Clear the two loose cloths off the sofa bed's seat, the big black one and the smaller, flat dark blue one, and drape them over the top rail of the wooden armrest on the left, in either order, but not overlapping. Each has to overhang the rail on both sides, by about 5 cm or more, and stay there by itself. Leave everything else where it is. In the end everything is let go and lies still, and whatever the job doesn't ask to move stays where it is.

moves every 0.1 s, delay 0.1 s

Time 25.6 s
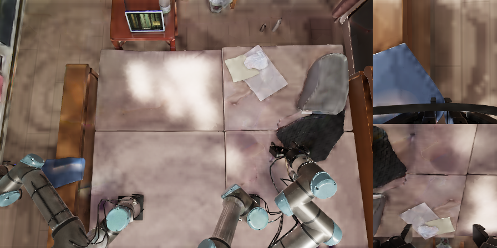C580 R611740269500586551400502497088 L305796235508600499400508502014

hold
hold
hold
hold
hold
L501500500500500500526
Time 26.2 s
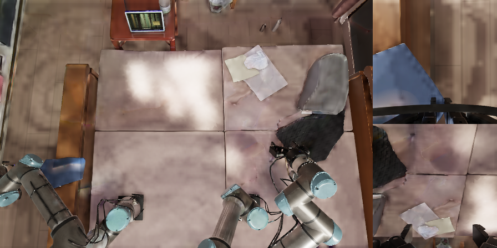C580 R611740269500586551400502497088 L304797235509600499400509502014

L501500500500500500526
L501500500500500500526
L501500500500500500526
L501500500500500500515
hold
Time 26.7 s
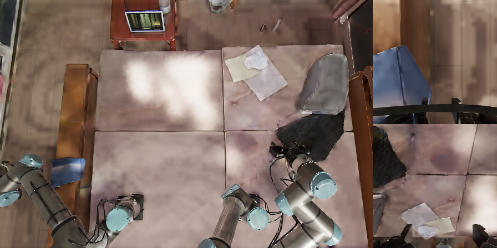C580 R611740269500586551400502497088 L304797235509600499400509502039

hold
hold
hold
hold
hold
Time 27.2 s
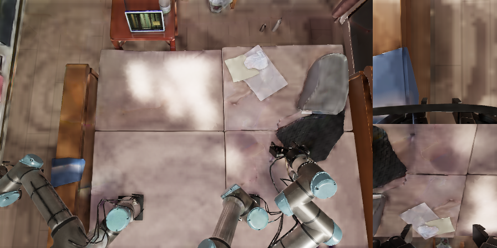C580 R611740269500586551400502497088 L304797235509600499400509502040

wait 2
L493481500
L487462500
L481441500
L477428500
L482442499
L487459499
L493477499
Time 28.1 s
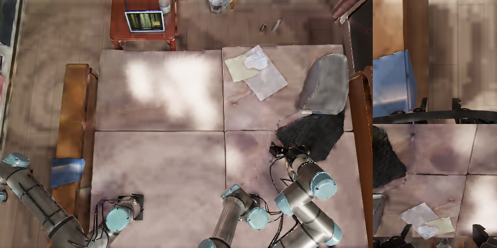C580 R611740269500586551400502497088 L300781235509600500400509503040

L496489499
L498495499
L499498499
hold
hold
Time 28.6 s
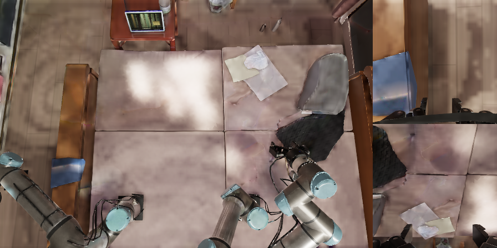C580 R611740269500586551400502497088 L298776235509600500400509503040

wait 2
R504504502
R516514509497500499500
R532532519494500497500
R551554530490500496500
R567578539486500494500
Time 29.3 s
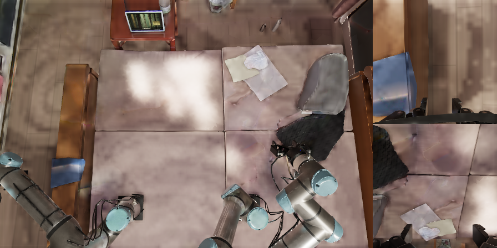C580 R615743271501587549400503498088 L298777235509600499400509502040

R577602545482500492500
R562586536485500494500
R563602536483500492500
R561616534482499491500
R547595526485499493500
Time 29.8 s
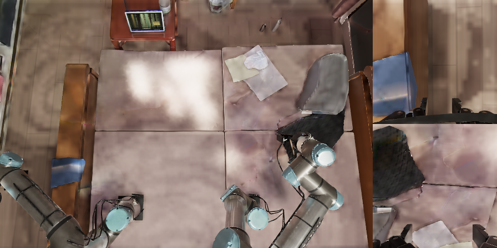C580 R634769283508593535400509497088 L298777235509600499400509502040

R546611523484499492500
R541621518482498491500
R531598513486499493500
R528606508485498492500
R523605502485498491500
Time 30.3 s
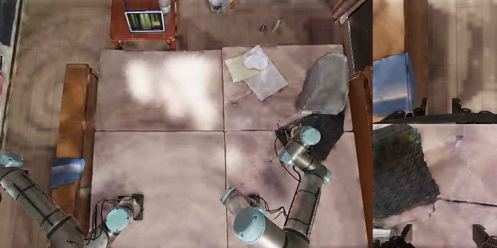C580 R648802290516597519402517493088 L298777235509600499400509502040

R519605498485498491500
R514595495486498492500
R509574494489498494500
R505549495493499496500
R502529496496499497500
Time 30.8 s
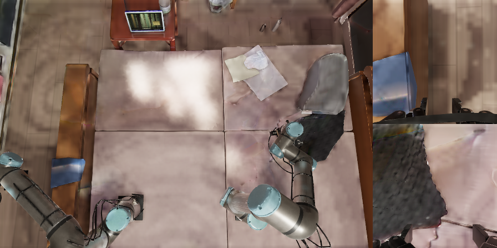C580 R654830290524597506404524489088 L298777235509600499400509502040

R501515498
R500507499
R500503499
hold
hold
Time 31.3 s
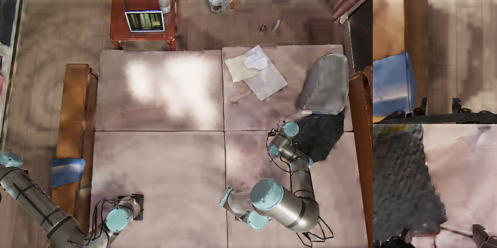C580 R654835289526597504404526487088 L298777235509600499400509502040

hold
hold
hold
R500501500500500500460
R500502500500500500460
R500503500500500500460
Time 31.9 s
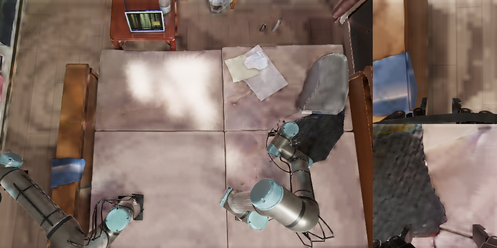C580 R654835289526597504404526487088 L298777235509600499400509502040

R500504500
R500504500500500500460
R501504500500500501469
R501504500500501501482
R501504500500501501483
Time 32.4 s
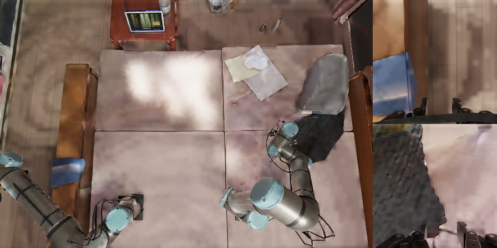C580 R654836289526597503404526487044 L298777235509600499400509502040

R501504500500501500492
R501504500
R501504500
R501504499
R501504499
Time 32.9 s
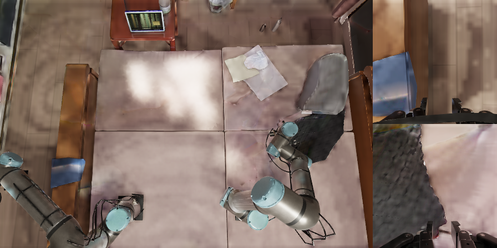C580 R654838289526597503404526488031 L298777235509600499400509502040

R501504499
R501504499
R501504499
R501504499
R501504499
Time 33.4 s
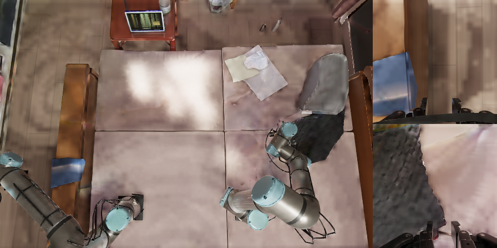C580 R654839289526597503404526488031 L298777235509600499400509502040

R501504500
R501504500
R501504500
R501504499
R501504499
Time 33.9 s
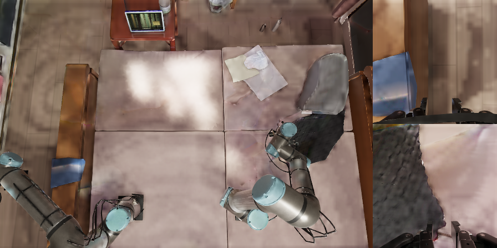C580 R654840289526597503404526488031 L298777235509600499400509502040

R501504499500501500500
R502504499
R502504499
R502505499
R501505499
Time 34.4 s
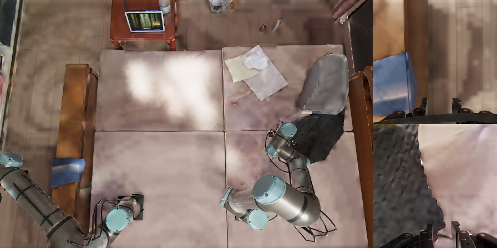C580 R654841289526597503404526488031 L298777235509600499400509502040

R501505499
R501504499
R501504499
R501504500
R501504500
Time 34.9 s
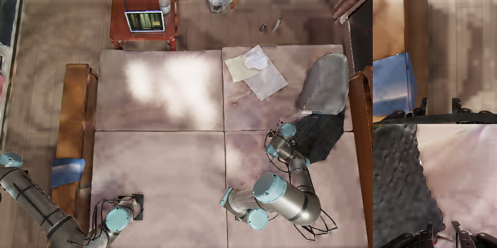C580 R654843289526597503404526488031 L298777235509600500400509502040

R501504500
R501504500
R501504500
R501504500
R501503499
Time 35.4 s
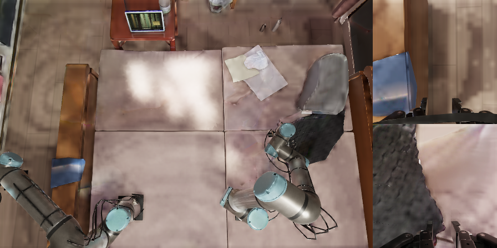C580 R655844289526597503404526488031 L298777235509600500400509502040

R501503499
R501503499
R501504500
R501504500
R501504500
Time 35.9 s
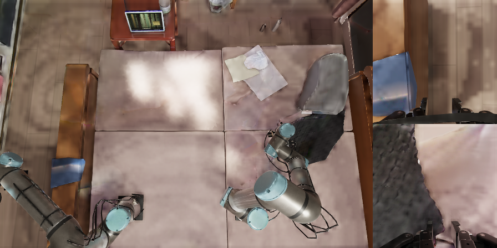C580 R655845289526597503404526488031 L298777235509600500400509502040

R501504500
R501503500
R501503500
R501503499
R500504499
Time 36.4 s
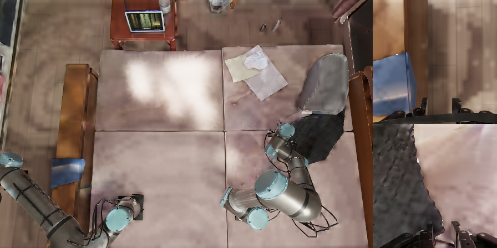C580 R655846289526597503404526488031 L298777235509600500400509502040

R500504499
R500500500
hold
R500499500
R499498499
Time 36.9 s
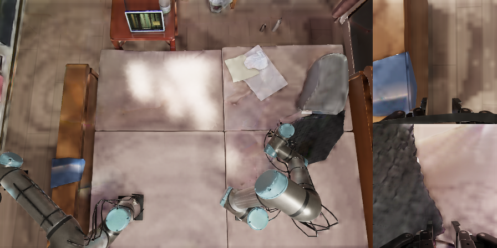C580 R655846289526596503404526488031 L298777235509600500400509502040

R499497500
R500496500
R500496501
R505497502501500500494
R509498502501500500494
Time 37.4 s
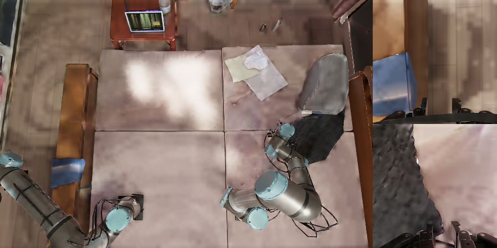C580 R655846289526597503404526488031 L298777235509600500400509502040

R509499502501500500470
R509501502500500500470
R507501501500500500475
R505501501500500500476
R502493500499500508488
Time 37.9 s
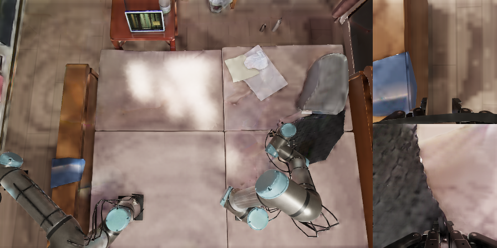C580 R656846289526597503404526488013 L298777235509600500400509502040

R501484500499500517488
R499477500498500525488
R499470500498500530490
R498467500498501533490
R498465500497501534490
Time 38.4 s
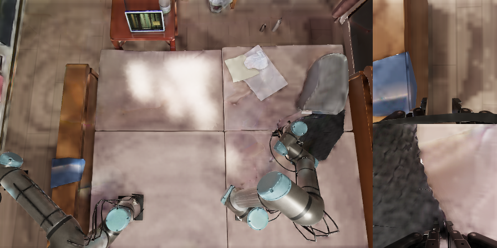C580 R657842289508600501401508487012 L298777235509600500400509502040

R498472500498501526490
R499479500499501518490
R499487500500500510490
R500493500500500505490
R500496500
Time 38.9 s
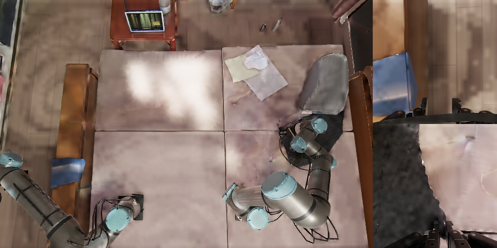C580 R656834289484599498402484488012 L298777235509600499400509502040

R501498500
hold
hold
hold
hold
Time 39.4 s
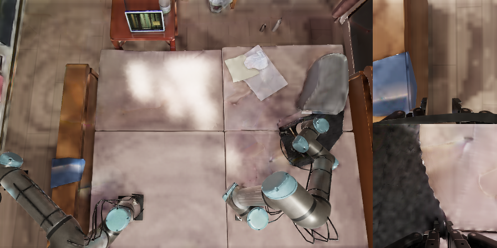C580 R656834289482598498402482488012 L298777235509600499400509502040

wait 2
R494501500 L504501503
R488501499 L508501507
R481501499 L512502511
R477500499 L514502513
R477500499 L515502514
R476500499500501500490 L514502513
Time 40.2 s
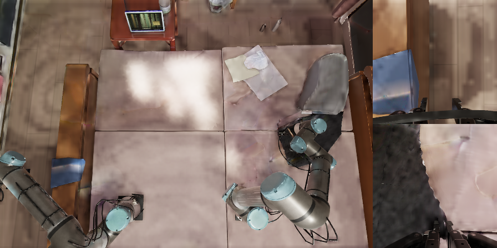C580 R653834289482598498402482488012 L301777237509600499400509502040

R475500500 L514502512
R474499500 L513501511
R474499500 L513501511
R474499499 L512501511
R474500499 L512501511
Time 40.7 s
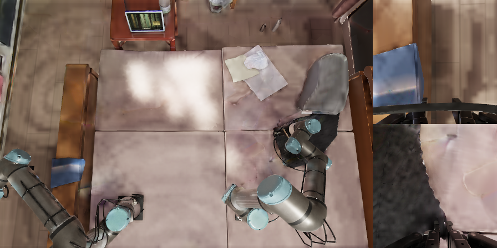C580 R646834288483598498402482489012 L304778240509600499400509502040

R474500499 L512501511501500499500
R475500499 L512501510
R475500499 L512501510
R474500499500501500490 L512502510
R474500499 L512502511
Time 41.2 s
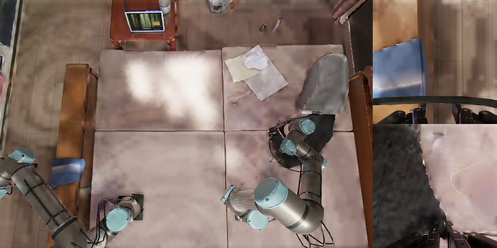C580 R639834288483598498402482489012 L308779243510600500401510502040

R474500499 L512502511
R474500499 L512501511
R474500499 L512501511
R473499499 L512501511
R474499499 L511501510
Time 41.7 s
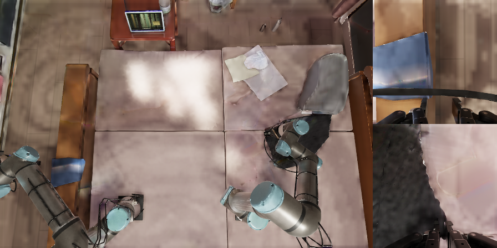C580 R631835287483598498402483490012 L311779246510600500401510502040

R474499499 L511501510
R474500499500501500490 L512501510
R474500499 L512501511
R474500499 L512501511
R474500499 L512502511500500499500
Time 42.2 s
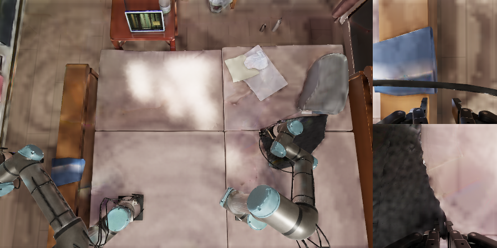C580 R624835287483599498402483491012 L315780249510600500401510502040

R473500499 L512502511
R473500499 L512502511
R474500499 L512502510
R474500499 L512502510
R474500499 L512501510
